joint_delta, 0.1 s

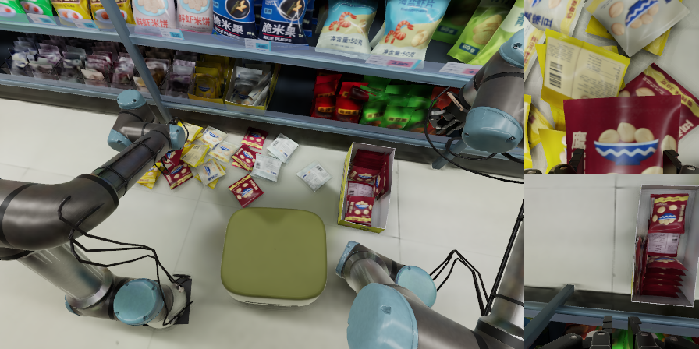R joints 59 -115 99 -90 -93 -18, 374 -470 431, 22 -19 -96, 24 96 -14, 18. L joints 81 -74 106 -122 -92 -87, 563 414 95, -1 -3 -100, -98 22 0, 70. Camera -39 23 1003, 46 0 -89, -4 -100 -2

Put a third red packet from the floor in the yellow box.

R500500500500500500501 L383534435532500545480
